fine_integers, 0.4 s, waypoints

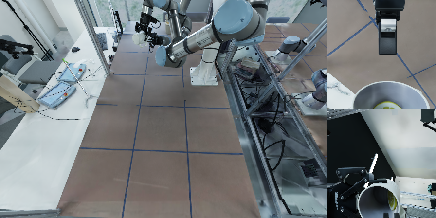R 537 -24 371, 53 73 43, 25 34 -90, 11. L 585 44 418, 29 40 -87, -81 59 0, 81. Camera 378 1118 1024, 2 -56 -83, -100 -3 0
53735,-2430,37133,-10928,3518,-5632,1059,58460,4413,41807,-12097,23683,3228,8116

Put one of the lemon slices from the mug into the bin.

54521,-1394,37500,-10927,3529,-5626,1033,58099,3750,42244,-11561,22621,3880,6675
